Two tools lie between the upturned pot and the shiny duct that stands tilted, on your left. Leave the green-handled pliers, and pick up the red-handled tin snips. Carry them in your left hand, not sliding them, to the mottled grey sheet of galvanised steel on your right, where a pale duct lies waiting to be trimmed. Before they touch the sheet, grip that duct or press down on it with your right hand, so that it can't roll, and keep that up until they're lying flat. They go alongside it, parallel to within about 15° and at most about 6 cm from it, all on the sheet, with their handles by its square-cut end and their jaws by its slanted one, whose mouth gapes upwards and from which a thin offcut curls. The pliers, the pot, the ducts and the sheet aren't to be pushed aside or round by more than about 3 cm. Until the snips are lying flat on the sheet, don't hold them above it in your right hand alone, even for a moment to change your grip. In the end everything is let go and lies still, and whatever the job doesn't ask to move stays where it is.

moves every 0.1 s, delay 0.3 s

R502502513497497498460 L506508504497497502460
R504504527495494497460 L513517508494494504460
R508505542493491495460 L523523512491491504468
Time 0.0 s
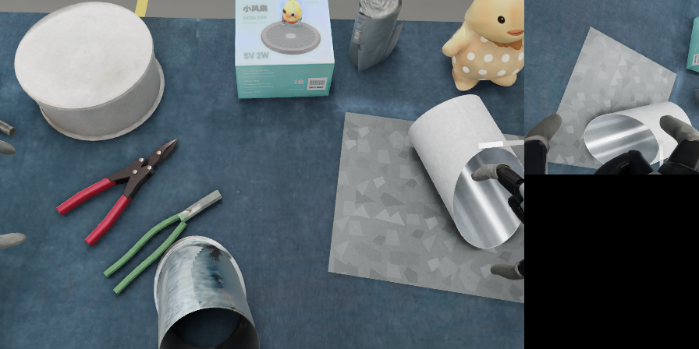C565 R563638299468590529479463591099e615565232 L416641307559572536481469593097e378570232

R510507548491490493465 L524527514489489505481
R511507554491489491488 L527529514488488504495
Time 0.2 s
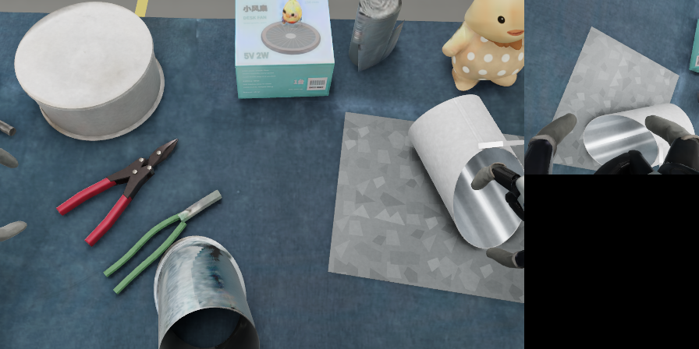C565 R563638302468591525476466591062e614562235 L417644308555575536480470593060e379572233

R511508556490488492500 L525530514488487505500
R511509553491488492500 L525531513489487505500
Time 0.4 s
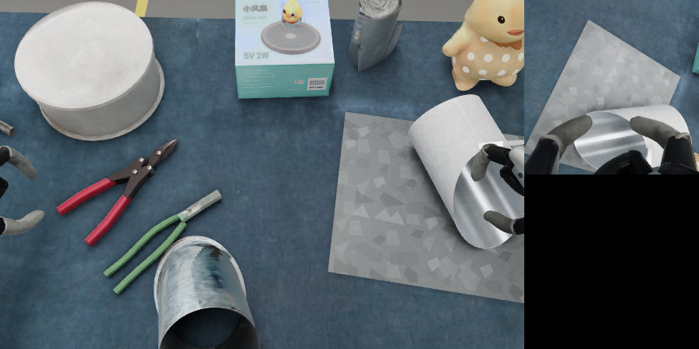C565 R564640311469593517469473591029e612557243 L421649310549581534475476594038e381577236

R511511548492489491500 L523532512489487505500
R508517537493490492500 L517532510490489506500
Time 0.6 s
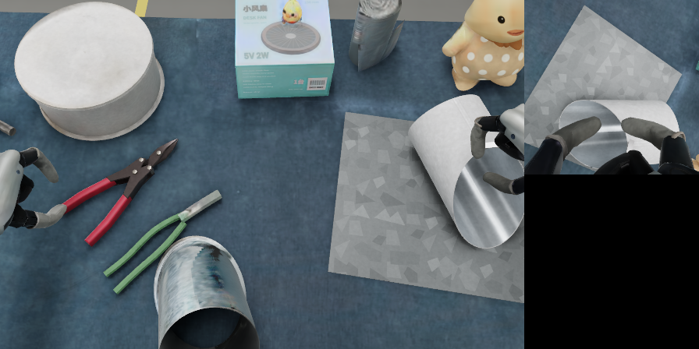C565 R566641322471595508462481590020e609552251 L425656313541586530468482593033e385585241

R507518531495491492500 L514530508491490505500
R505520520496493494500 L508525505493492504500
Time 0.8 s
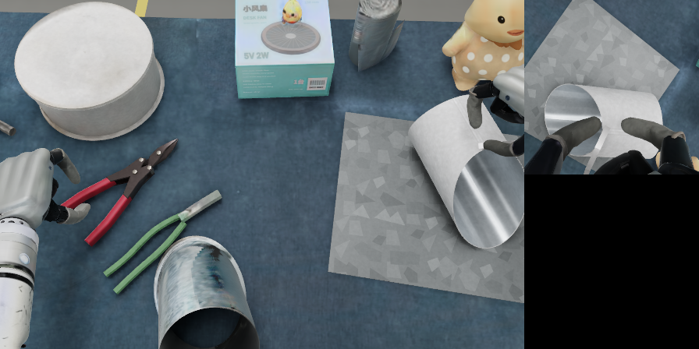C565 R568642333474597499454488588020e604550259 L430662315535590527461488591033e393594246

R503518515498495496500 L507521503494493503500
R501512506498497498500 L502512502497496503500
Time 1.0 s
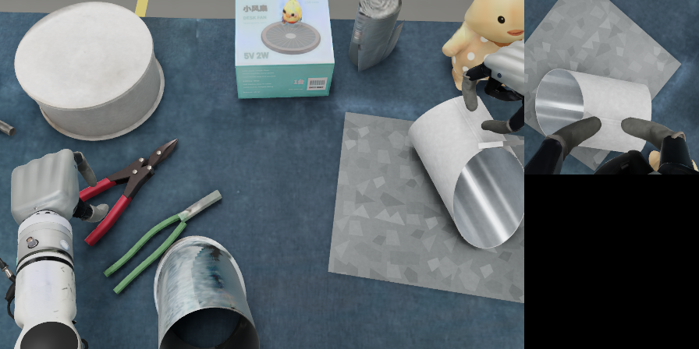C565 R570645341479597493449495586020e599553266 L434669317529593523454493589033e401600251

R500505501 L502504501
hold
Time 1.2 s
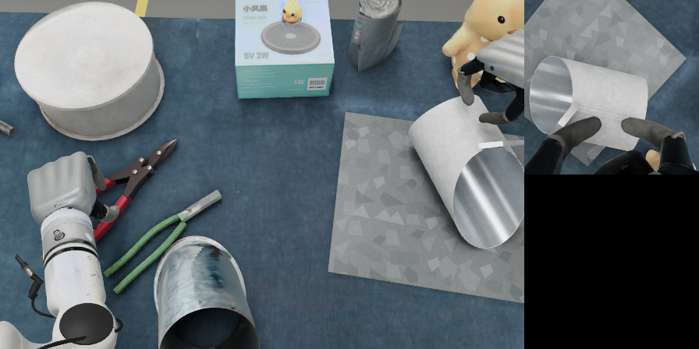C565 R570649345482598490446498584020e596556270 L435673318525595519450496586033e407604253

hold
hold
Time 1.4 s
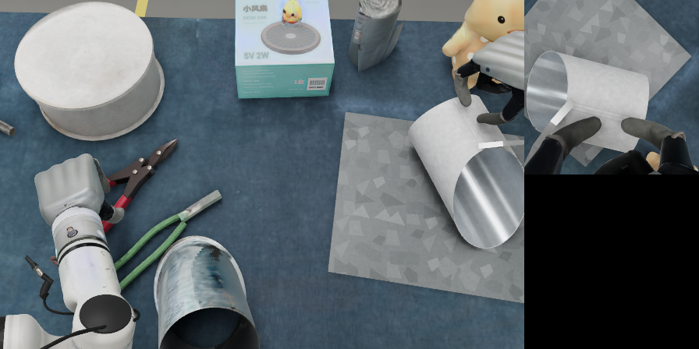C565 R571651346483598489445500583020e594559271 L436675318524595518448496585033e409605254

hold
hold
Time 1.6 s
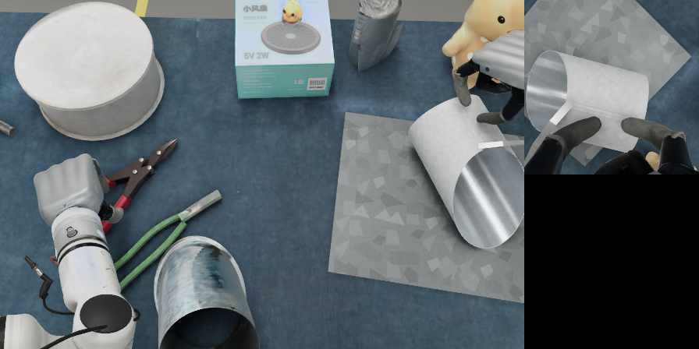C565 R571651346483598489444500583020e594559271 L436675318523596518448496585033e410605254

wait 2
L500502500494494504500
L501505500489489507500
L504507500487486507500
L501508499486485508500
L502507500487485508500e546491528
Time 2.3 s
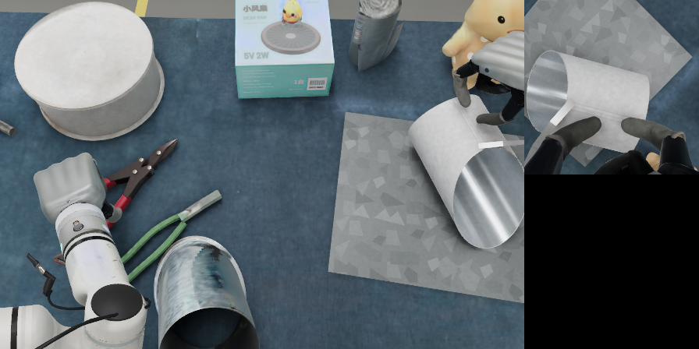C565 R571651346484598489444500583020e594559271 L435676318517597514444498583033e414606257

L502507499487485508500e550486528
L501503499492492505500
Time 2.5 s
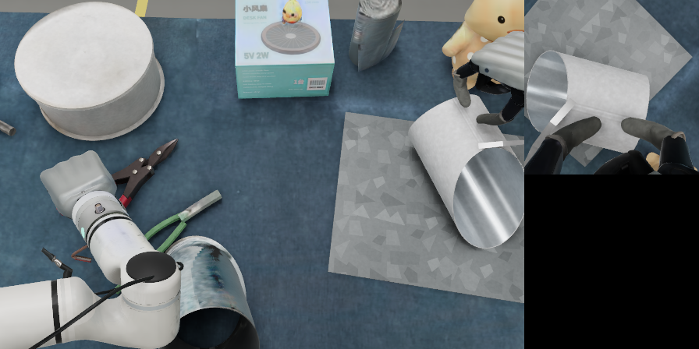C565 R571651346484598489444500583020e594559271 L436677319512599508438501579033e420607260

L502502498497497501500
hold
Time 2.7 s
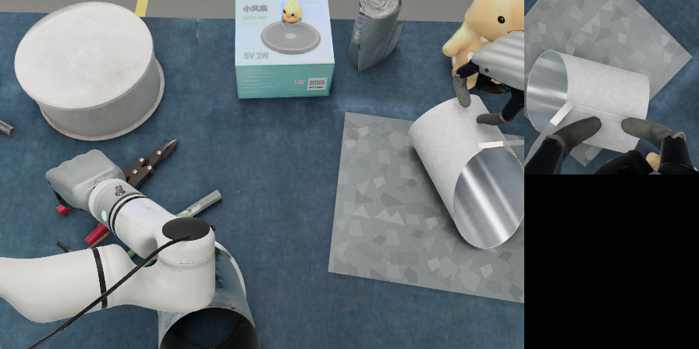C565 R571651346484598489444500583020e594559271 L436679319504600497428505569033e431605266

hold
hold
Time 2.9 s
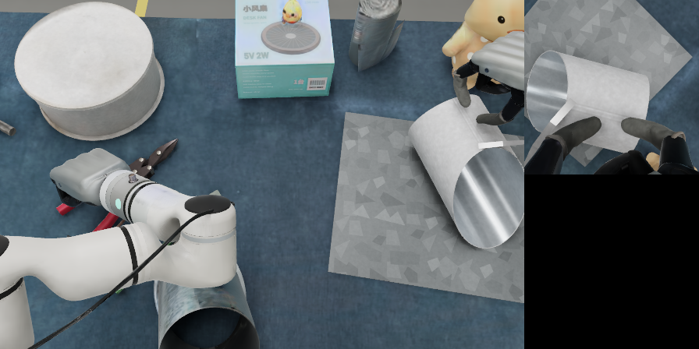C565 R571651346484598489444500583020e594559271 L436679318501600493425506566033e437604269

hold
L501504500
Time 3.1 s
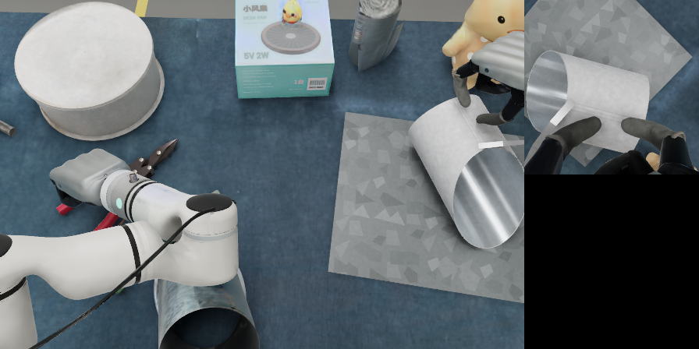C565 R571651346484598489444500583020e594559271 L436679318501600492424506565033e438604269

L501506500
L501505500
L500505501e501494506
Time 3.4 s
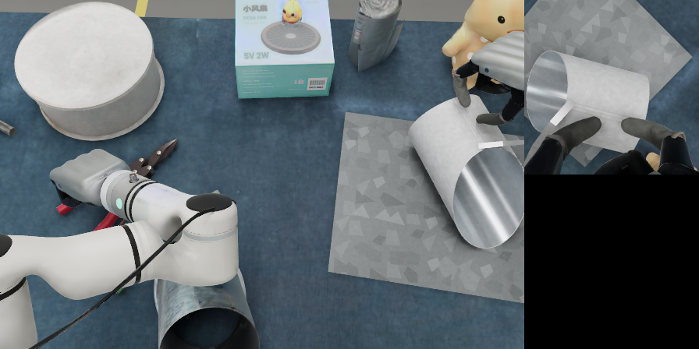C565 R571651346484598489444500583020e594559271 L436679318501600492424506565033e438604269

L500506501e502493507
L498504501
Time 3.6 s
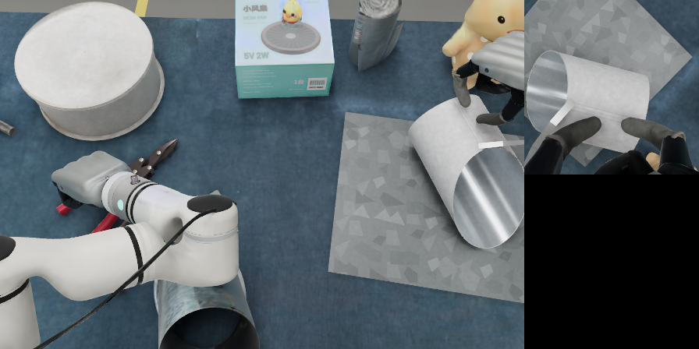C565 R571651346484598489444500583020e594559271 L436680318501600492424506565033e438604269

L498505501
L499506501
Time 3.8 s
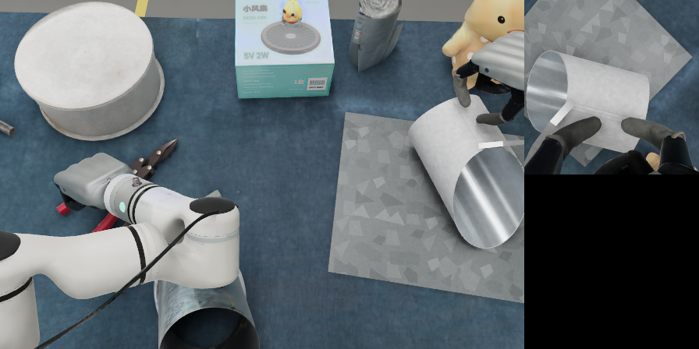C565 R571651346484598489444500583020e594559271 L437682318502600492424506565033e439603270

L501505500
L501504501e503494506
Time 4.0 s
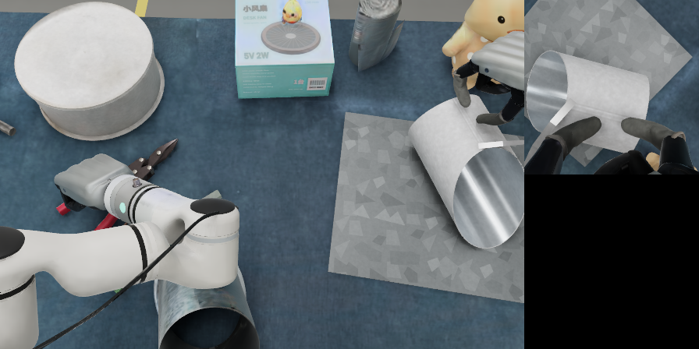C565 R571651346484598489444500583020e594559271 L436683318501600492424506565033e440603270

L500500500
L500500500500500500500
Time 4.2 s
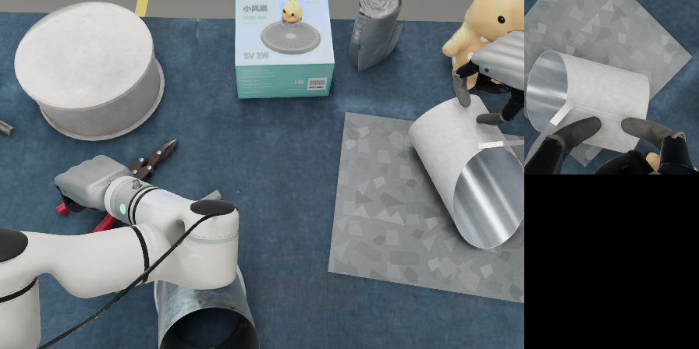C565 R571651346484598489444500583020e594559271 L436684318501600492424506565033e440603270

hold
hold
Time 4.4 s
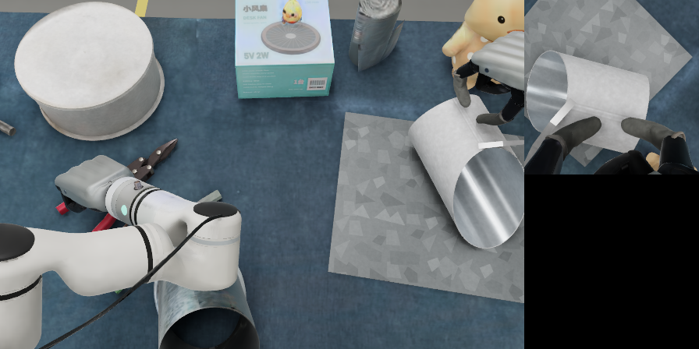C565 R571651346484598489444500583020e594559271 L436684318500600493424505565033e441602271

L500499501500500500466
L500499501500500500466
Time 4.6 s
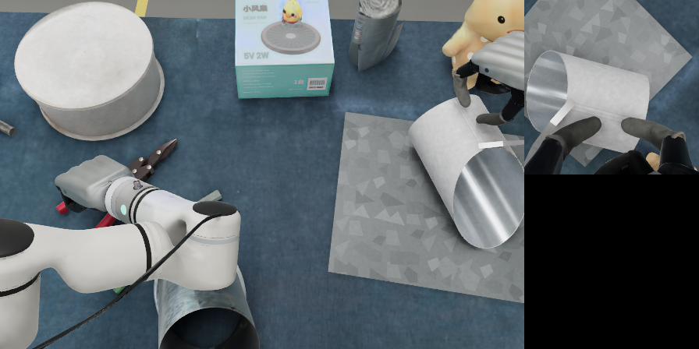C565 R571651346484598489444500583020e594559271 L436684318501600492424505565033e441601272

L500499501500500500491
L500499500501500500491
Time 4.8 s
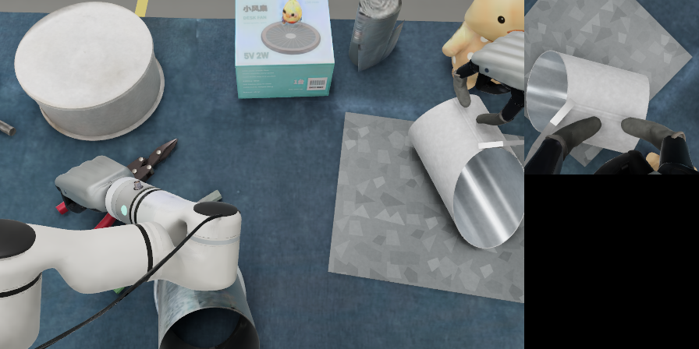C565 R571651346484598489444500583020e594559271 L436684318500600492424505565023e441601272

L500493500501500500491
L499488501
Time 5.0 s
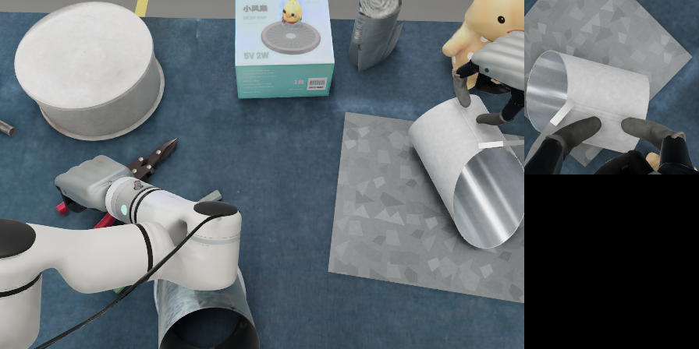C565 R571651346484598489444500583020e594559271 L436684318500600492424505565014e441601272

L497478501e492484513
L497472500e491480515
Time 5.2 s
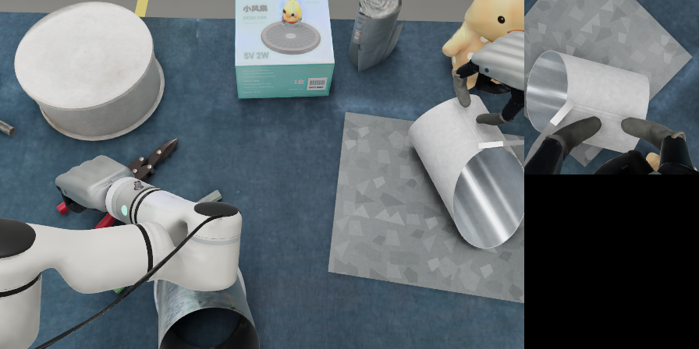C565 R571651346484598489444500583020e594559271 L437684318501600493424505565014e441601272

L497480502
L498493501
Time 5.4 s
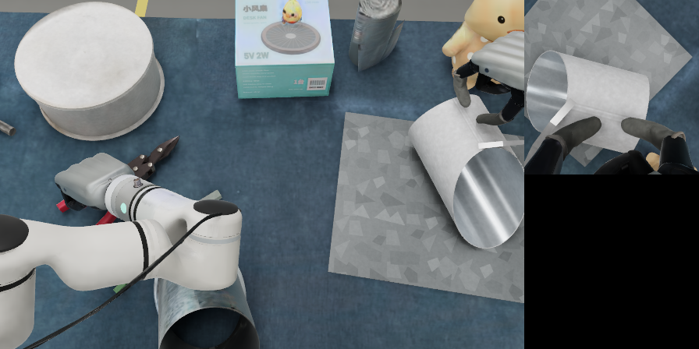C565 R571651346484598489444500583020e594559271 L437681318501600493424506565014e439599273

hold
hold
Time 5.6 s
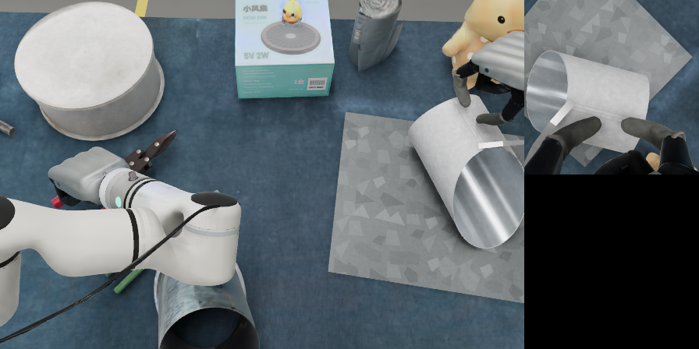C565 R571651346484598489444500583020e594559271 L436676318501600493424505565007e438596276

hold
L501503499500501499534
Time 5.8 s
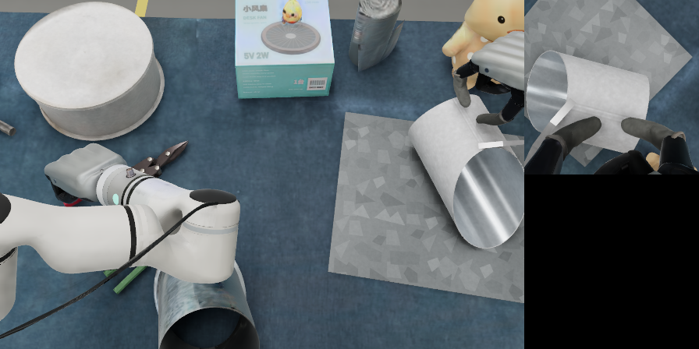C565 R571651346484598489444500583020e594559271 L436675318500600493424505565000e437595276

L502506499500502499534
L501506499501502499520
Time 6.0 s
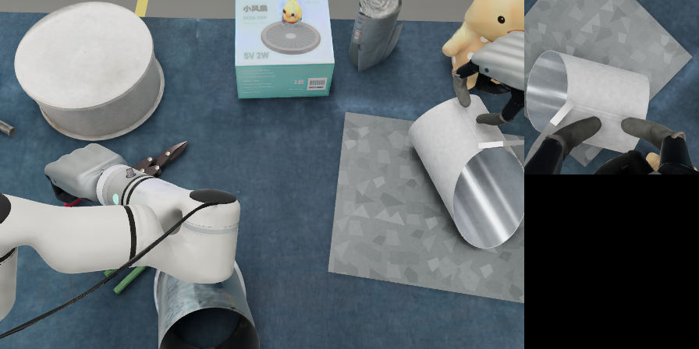C565 R571651346484598489444500583020e594559271 L436675318500600493424505565000e437595276

L501506499501503498506
L501507499501503498500
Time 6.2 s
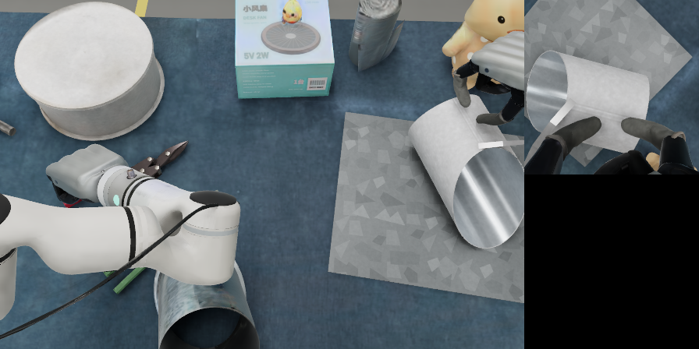C565 R571651346484598489444500583020e594559271 L436675318501600493424505565009e437595276

L500506500e499496503
L500506499501502499500e500495503
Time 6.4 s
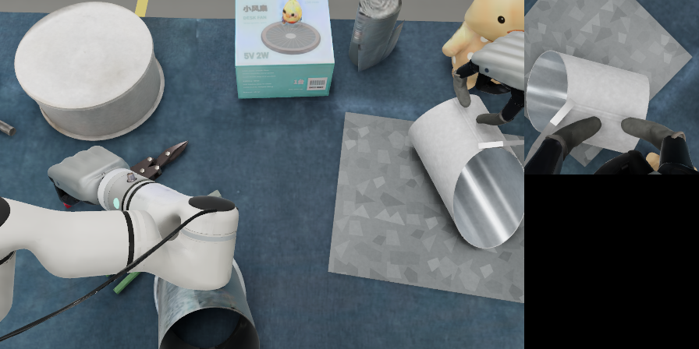C565 R571651346484598489444500583020e594559271 L437677318502600494426505567026e437596276

L500506500500503499500
L500506500500503499500
